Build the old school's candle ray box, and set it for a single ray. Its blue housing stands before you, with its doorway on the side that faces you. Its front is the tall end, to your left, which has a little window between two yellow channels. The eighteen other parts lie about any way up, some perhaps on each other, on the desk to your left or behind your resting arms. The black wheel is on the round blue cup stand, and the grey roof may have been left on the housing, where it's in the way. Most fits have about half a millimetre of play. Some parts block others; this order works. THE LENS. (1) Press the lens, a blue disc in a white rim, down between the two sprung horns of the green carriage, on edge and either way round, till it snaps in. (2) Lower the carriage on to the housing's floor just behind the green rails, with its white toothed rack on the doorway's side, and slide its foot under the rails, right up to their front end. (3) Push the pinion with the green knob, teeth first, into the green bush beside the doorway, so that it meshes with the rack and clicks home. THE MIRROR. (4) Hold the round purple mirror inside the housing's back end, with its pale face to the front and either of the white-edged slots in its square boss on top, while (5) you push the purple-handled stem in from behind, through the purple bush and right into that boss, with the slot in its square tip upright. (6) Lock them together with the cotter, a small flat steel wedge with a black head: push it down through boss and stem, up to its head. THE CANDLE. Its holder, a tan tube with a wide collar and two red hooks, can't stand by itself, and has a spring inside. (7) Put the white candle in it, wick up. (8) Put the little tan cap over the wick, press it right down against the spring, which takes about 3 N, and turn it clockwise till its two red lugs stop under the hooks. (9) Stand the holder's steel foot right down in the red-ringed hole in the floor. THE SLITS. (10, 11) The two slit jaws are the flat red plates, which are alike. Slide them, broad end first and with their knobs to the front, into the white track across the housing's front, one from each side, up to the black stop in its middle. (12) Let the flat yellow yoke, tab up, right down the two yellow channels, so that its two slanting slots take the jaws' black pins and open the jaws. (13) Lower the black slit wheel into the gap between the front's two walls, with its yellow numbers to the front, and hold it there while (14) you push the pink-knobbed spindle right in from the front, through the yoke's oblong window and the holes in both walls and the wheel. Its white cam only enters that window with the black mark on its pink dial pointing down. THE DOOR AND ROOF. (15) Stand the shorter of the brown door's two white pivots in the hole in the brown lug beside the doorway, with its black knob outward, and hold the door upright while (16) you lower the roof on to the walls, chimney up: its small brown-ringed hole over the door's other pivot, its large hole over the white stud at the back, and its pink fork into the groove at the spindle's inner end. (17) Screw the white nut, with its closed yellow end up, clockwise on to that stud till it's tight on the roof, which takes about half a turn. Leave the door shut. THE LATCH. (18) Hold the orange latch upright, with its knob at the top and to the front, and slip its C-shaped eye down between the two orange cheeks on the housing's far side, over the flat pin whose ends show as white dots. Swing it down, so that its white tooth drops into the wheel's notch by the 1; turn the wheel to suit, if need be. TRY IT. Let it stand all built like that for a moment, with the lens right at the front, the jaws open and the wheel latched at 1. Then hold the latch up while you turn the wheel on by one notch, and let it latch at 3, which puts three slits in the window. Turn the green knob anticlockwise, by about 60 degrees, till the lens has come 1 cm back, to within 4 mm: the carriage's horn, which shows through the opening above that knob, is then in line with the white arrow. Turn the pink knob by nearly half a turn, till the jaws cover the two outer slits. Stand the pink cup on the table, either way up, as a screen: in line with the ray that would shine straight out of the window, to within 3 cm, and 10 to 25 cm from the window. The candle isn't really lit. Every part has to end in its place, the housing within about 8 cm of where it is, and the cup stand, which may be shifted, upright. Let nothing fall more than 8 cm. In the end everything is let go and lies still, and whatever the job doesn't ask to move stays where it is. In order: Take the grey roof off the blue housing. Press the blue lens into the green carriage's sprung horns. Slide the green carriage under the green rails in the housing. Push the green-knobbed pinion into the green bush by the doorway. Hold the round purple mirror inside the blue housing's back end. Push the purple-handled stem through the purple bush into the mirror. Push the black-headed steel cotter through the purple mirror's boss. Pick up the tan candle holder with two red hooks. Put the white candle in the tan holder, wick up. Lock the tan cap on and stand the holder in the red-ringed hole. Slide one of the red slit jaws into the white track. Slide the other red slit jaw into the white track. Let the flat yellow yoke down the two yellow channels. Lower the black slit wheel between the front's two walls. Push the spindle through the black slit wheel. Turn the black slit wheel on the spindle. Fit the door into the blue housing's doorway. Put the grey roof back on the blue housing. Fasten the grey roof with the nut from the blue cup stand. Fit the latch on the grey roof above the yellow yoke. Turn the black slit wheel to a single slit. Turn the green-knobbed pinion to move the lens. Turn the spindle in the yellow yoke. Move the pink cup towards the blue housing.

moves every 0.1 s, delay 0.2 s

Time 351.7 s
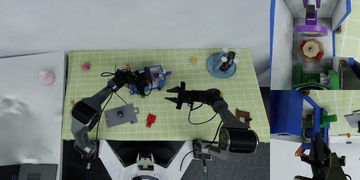C571 R529715316417550522476504403033 L505729335548587511524500403006

L495500508500496499495
L495500508500496499495
L496500507500496499495
L496500506500496499495
L496500506500496499495
